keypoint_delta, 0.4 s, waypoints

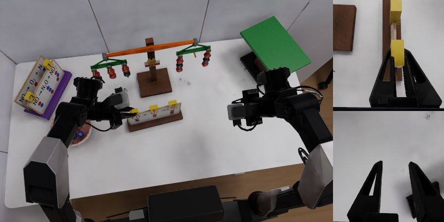R 224 743 259, -42 87 27, -14 -35 92, 31. L -115 788 262, 74 64 19, 24 0 -97, 14. Camera 944, 0 95 32, 100 0 0

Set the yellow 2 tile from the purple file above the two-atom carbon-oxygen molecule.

R500500500501502496499498504 L500511499496499515503499488
